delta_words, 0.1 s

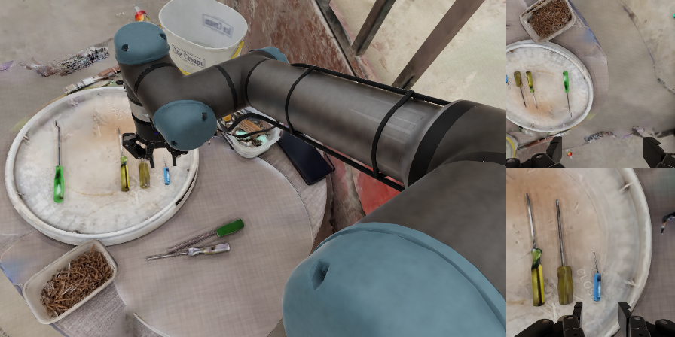R -114 657 385, 1 100 -4, 98 0 19, 42. L -422 348 197, -12 88 46, -97 0 -25, 87. Camera 759, 11 86 50, 99 -13 0

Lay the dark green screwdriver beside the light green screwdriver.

R up 2 tipaway 0 close 1 L open 1
